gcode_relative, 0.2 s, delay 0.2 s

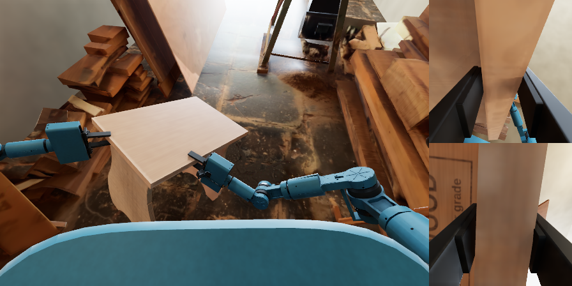R 437 84 659, 54 83 14, 17 -27 95, 30. L 481 383 731, 36 -90 -26, 29 -16 94, 29. Base. Camera 65 -1 1262, 59 -1 -81, -2 -100 -1

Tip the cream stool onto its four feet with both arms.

T1 G91 G1 X-1.0 Y1.0 Z-0.3 A0.0 B0.0 C0.2 S26.5
T2 G91 G1 X-1.1 Y1.1 Z-0.6 A0.0 B0.0 C0.0 S24.9
